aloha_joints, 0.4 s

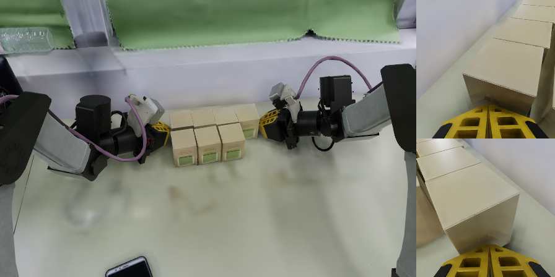R joints 4 125 62 21 -57 -36, 445 -139 27, 34 87 -37, 93 -38 -3, 0. L joints -16 121 50 44 38 18, 431 83 37, 51 -78 -35, -84 -54 -2, 0. Camera -132 10 693, 63 -3 -77, -5 -100 0
[-0.274, 2.107, 0.878, 0.768, 0.663, 0.321, 0.00, 0.069, 2.183, 1.079, 0.359, -0.996, -0.622, 0.00]

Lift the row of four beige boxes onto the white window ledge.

[-0.293, 2.035, 0.909, 0.683, 0.691, 0.306, 0.00, 0.096, 2.109, 1.108, 0.284, -1.000, -0.618, 0.00]
